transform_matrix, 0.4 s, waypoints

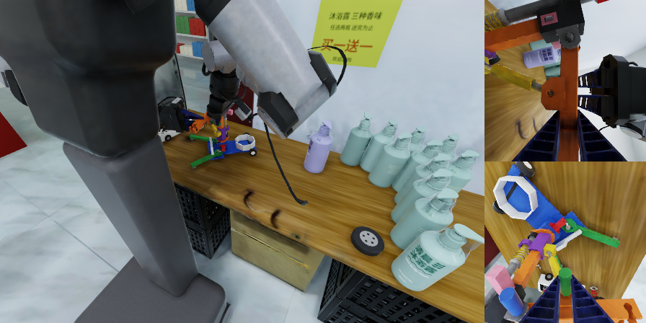R 301 -58 196, 25 27 -93, -97 9 -23, 15. L 276 -7 205, 38 -93 2, -21 -7 98, 21. Camera -279 -440 585, 69 33 -64, 44 -90 1
right matrix: -0.021 -0.969 0.246 0.301 -0.959 0.089 0.268 -0.058 -0.282 -0.230 -0.931 0.196; gripper: 0.015
left matrix: 0.902 -0.207 0.379 0.276 0.373 -0.067 -0.925 -0.007 0.217 0.976 0.017 0.205; gripper: 0.021

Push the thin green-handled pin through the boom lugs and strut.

right matrix: -0.019 -0.970 0.242 0.302 -0.959 0.087 0.270 -0.047 -0.283 -0.227 -0.932 0.196; gripper: 0.012
left matrix: 0.902 -0.209 0.378 0.276 0.372 -0.069 -0.926 -0.007 0.219 0.976 0.015 0.205; gripper: 0.019
